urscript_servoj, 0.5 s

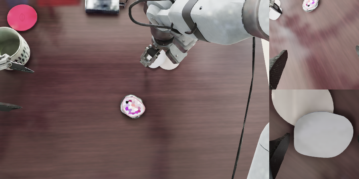R joints -123 -80 49 91 -53 37 7, 474 -158 10, -1 0 -100, -72 70 1, 84. L joints 5 -5 35 -115 -33 -13 65, 332 174 172, 1 -71 -71, -87 34 -35, 83. Camera 156 -20 872, 24 -8 -97, -2 -100 8
servoj([-2.1412, -1.3918, 0.8590, 1.5863, -0.9264, 0.6471, 0.1248]) # right
rq_move(42) # right
servoj([0.0861, -0.0834, 0.6102, -2.0004, -0.5763, -0.2207, 1.1342]) # left
rq_move(43) # left

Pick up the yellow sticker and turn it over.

servoj([-2.1424, -1.3916, 0.8586, 1.5814, -0.9294, 0.6484, 0.1279]) # right
rq_move(91) # right
rq_move(42) # left
